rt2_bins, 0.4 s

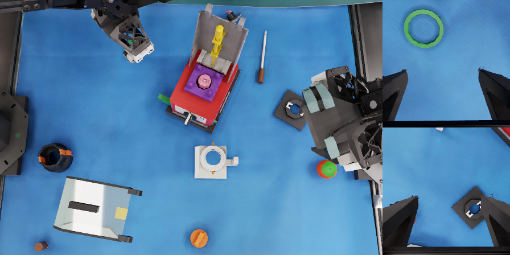R -26 -206 235, -2 35 -94, 95 31 10, 60. L 198 141 85, 1 -1 -100, -75 -66 0, 67. Camera -153 3 790, 22 -1 -97, 1 -100 1

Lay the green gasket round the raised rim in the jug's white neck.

0 132 105 127 142 140 103 33 141 129 115 132 132 136 0
